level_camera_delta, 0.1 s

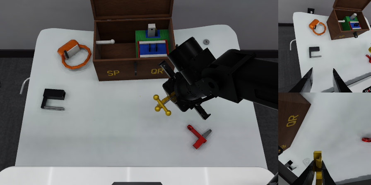R 85 575 260, -27 93 24, 62 36 -70, 12. L -305 433 219, 38 72 59, 92 -34 -18, 33. Camera 691, 0 90 43, 100 0 0

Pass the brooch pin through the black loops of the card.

R500486509510494510488 L533495514497506487501
